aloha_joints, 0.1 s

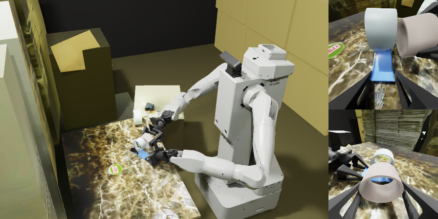R joints -32 -34 45 112 -50 -30 -18, 648 6 61, 81 54 -22, 56 -83 3, 84. L joints 41 46 -44 -96 42 35 33, 673 106 18, 42 -75 -51, -87 -49 1, 54. Torso joints -555. Base. Camera 1095 1440 1307, -30 -77 -56, -93 36 0
[0.714, 0.808, -0.760, -1.677, 0.742, 0.618, 0.580, 0.60, -0.556, -0.602, 0.779, 1.951, -0.876, -0.523, -0.322, 0.93, -0.555, 0.000, 0.000, 0.000]

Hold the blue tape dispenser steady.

[0.714, 0.811, -0.759, -1.677, 0.740, 0.618, 0.580, 0.54, -0.624, -0.649, 0.755, 1.948, -0.917, -0.672, -0.248, 0.87, -0.555, 0.000, 0.000, 0.000]
